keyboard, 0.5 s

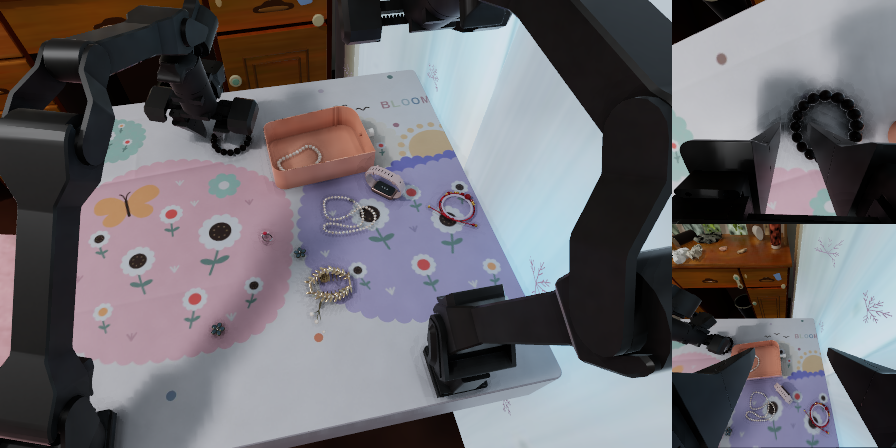R 86 282 496, -14 66 74, 98 1 19, 83. L -234 548 576, -2 98 21, 99 5 -15, 31. Camera 563, 0 83 56, 100 0 0

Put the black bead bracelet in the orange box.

L> d1 x31
